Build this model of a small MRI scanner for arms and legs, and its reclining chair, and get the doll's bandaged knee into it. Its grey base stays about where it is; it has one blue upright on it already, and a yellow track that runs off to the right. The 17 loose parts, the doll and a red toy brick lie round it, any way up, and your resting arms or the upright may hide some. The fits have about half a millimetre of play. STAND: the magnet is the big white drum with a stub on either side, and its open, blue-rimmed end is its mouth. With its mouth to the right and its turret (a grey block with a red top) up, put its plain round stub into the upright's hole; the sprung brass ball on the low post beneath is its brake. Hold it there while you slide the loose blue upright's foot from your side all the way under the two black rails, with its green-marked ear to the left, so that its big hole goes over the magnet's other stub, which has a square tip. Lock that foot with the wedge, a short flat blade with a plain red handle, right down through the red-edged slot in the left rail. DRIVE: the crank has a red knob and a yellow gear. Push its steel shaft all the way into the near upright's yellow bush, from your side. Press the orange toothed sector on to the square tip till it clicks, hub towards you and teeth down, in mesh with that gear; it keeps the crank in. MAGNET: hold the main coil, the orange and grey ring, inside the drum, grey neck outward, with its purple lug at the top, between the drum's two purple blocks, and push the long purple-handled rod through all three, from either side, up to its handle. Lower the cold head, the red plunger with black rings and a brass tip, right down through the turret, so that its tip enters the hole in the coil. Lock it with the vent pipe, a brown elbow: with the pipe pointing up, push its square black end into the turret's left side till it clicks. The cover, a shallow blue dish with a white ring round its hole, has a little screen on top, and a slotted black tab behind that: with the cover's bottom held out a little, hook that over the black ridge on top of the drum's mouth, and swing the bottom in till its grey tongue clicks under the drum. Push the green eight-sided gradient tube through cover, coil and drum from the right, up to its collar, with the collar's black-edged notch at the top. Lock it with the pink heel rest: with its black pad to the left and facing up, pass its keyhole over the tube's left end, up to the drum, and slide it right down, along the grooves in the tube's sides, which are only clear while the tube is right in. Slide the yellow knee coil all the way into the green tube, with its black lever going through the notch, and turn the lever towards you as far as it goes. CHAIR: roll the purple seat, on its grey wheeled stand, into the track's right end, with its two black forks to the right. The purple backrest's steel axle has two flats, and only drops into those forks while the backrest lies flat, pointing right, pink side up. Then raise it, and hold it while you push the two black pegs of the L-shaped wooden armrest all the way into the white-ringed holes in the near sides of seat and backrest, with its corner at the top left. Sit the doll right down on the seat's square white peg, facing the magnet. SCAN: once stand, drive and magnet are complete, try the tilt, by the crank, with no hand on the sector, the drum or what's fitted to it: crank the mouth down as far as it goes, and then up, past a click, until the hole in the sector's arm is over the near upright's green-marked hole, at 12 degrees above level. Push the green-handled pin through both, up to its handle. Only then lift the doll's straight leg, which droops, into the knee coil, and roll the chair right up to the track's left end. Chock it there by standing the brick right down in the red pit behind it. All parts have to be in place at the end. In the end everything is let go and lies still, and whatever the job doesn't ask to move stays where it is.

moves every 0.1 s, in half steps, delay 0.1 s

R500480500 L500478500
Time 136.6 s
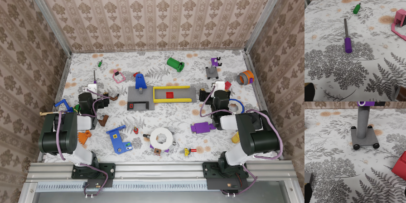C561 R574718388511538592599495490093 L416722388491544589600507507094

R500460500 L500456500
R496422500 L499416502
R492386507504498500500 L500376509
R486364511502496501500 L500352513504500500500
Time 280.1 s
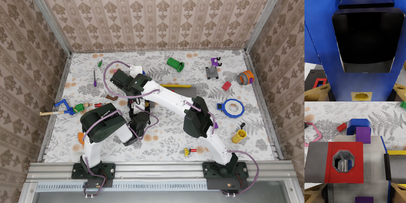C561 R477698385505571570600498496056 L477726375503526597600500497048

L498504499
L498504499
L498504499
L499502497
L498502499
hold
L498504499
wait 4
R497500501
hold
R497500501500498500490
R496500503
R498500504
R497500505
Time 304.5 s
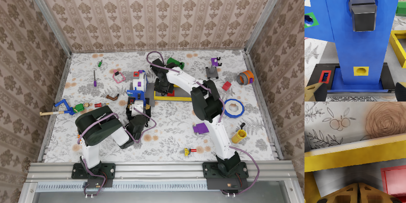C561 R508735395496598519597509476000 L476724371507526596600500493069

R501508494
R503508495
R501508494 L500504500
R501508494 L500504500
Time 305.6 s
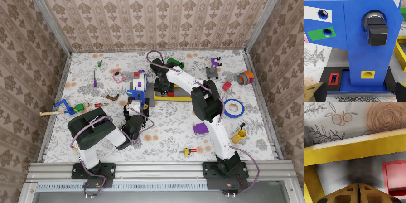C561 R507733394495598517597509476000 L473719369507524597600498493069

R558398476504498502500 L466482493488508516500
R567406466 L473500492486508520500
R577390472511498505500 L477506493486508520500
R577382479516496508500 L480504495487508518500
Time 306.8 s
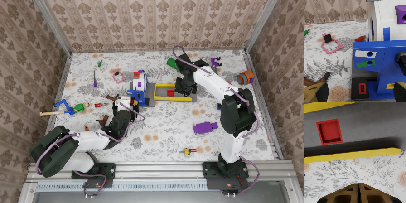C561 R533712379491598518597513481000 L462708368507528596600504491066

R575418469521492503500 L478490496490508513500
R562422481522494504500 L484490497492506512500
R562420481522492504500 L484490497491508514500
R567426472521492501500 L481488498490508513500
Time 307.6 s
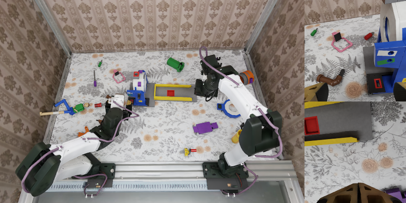C561 R551702370488595528598517486000 L455704366507533594599509490065

R580436454520490496500 L472454502492510512500
R564438459517492497500 L484460501493510510500
R562440454518490495500 L481460502490514513500
R564444453519488493500 L472458502486516515500
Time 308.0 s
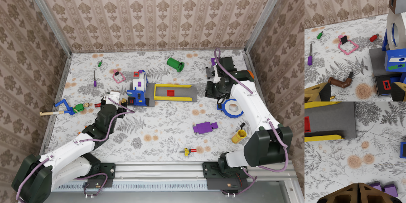C561 R562697366487594533598517489000 L450699366507535593599512488061

R579446445519490493500 L461446503485516517500
R562448454519490493500 L476452500489516515500
R558450452520488492500 L480458506483522516490
R560456449518486491500 L475460515479524521490
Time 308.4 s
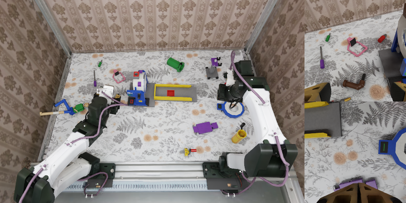C561 R573693361489592538598516491000 L443692368506539592598517486059

R574454442519488489500 L464446525476524522495
R550458455518488491500 L485462517481524517500
R538462456516486490500 L500480529476528517493
R533468458516486490500 L507492541471530519493
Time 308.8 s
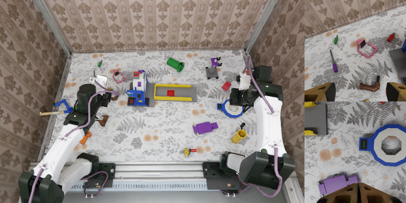C561 R584690355490590543599513495000 L437684373507548588595524479049

R540468457516490490500 L504482553474528518500
R525468465515490492500 L505482551480526515500
R504468478512490493500 L512488535484524510500
R494472484510490494500 L515490529486520507500
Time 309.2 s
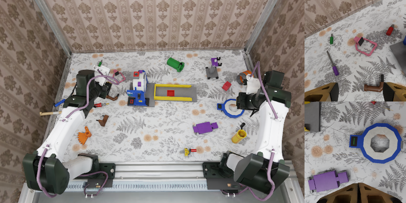C561 R590689352492589546599511496000 L437683382510558581591528469046

R494472484509494495500 L512492526487518505500
R494472484509496495500 L508490521489514504500
R496472485508498497500 L505490518492512503500
R497474488508500497500 L506490516492510503500
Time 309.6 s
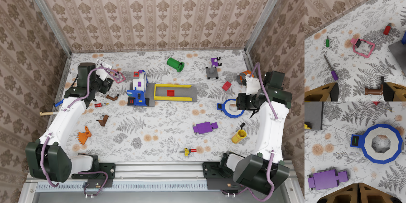C561 R589689351491588546599510500000 L438683387512563577588529463046

R501482494505500498500 L506490516493510501500
R503486499 L505488518493510501500
R503490504 L504488515493510501500
R502490505 L502488510496508500500
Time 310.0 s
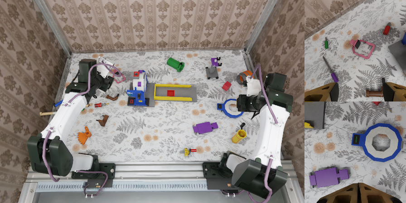C561 R589687349491588548599510500000 L439683389513565575587529460046

R502490505 L500490504496508500500
R502494505 L500492500496508498500
R501496503 L500490500498506499500
L501490503498506499500
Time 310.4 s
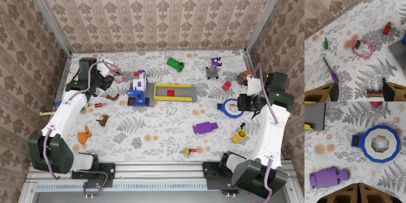C561 R589686349492587549600510500000 L439683390513566574586529459046

L501490503498506499500
L501490503
L502496501
hold
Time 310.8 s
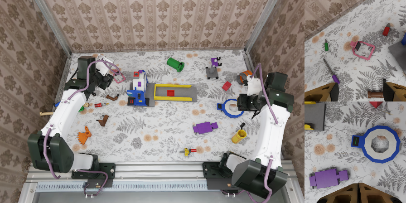C561 R589686349492587549600509500000 L439682391515566574586529457046

hold
hold
hold
hold
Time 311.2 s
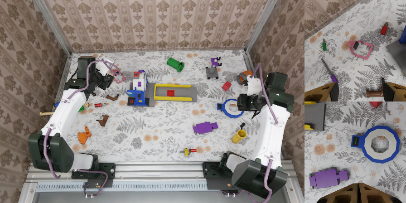C561 R589686349492587549600509500000 L439682390516566573585528456046

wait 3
L504500529495504502500
L510500558487510505500
L513504566484512506500
L516516565480516506500
L519526558475518506500
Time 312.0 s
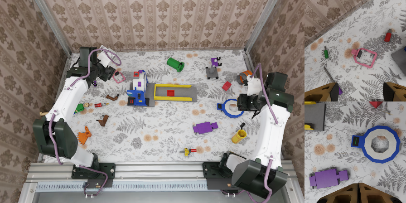C561 R589686349492587549600509500000 L441681401517569570583528452046

L516522541478514505500
L516534536476516504500
L518542533471518504500
L523556544471522501500
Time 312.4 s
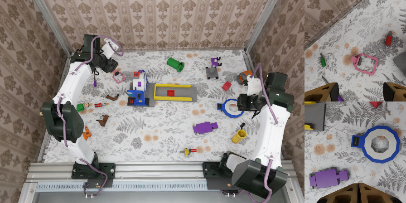C561 R589686349492587549600509500000 L443682413520576562578525443046

L529578541465522499500
L522572510470518499500
L528574498472518498500
L535574492473518496500
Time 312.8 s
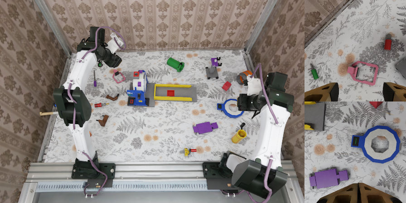C561 R589686349492587549600509500000 L446691421525582552574519435046

L539574501478518494500
L543586498478516494500
L540586490478514494500
L542578491483512494500
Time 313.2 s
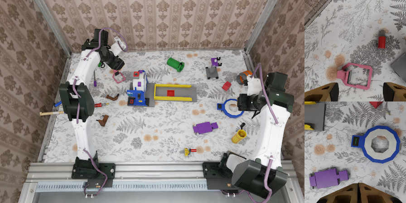C561 R589686349492587549600509500000 L449700423529585543570512430046

L545570490486512493500
L548566492488512492500
L545566493490512493500
L543568494490510493500
